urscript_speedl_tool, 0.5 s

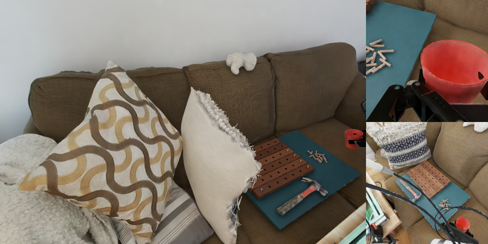R 911 741 893, -59 59 55, 66 -3 75, 68. Camera 880, 3 60 80, 100 -5 0

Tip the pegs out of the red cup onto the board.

speedl(in_tool([-0.036, 0.022, 0.043, -0.09, 0.37, 0.08]), a=5)
rq_move(172)
